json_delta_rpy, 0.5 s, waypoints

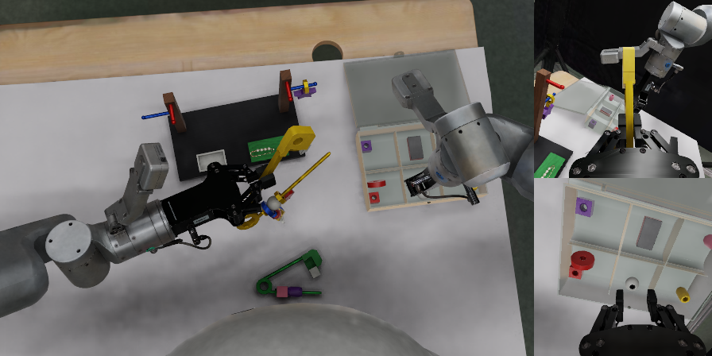R 315 -245 83, 1 -1 -100, 30 -95 2, 27. L 317 -1 221, 32 -95 -3, -87 -31 39, 8. Camera 133 11 1190, 19 -2 -98, -8 -100 0

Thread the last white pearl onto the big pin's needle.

{"right": {"position": {"x": -3.3, "y": -0.7, "z": -30.3}, "rotation": {"roll": 0.1, "pitch": 0.4, "yaw": 0.0}}, "left": {"position": {"x": 0.0, "y": -0.1, "z": 0.4}, "rotation": {"roll": 0.0, "pitch": -0.1, "yaw": 0.0}, "grip": 0.00}}
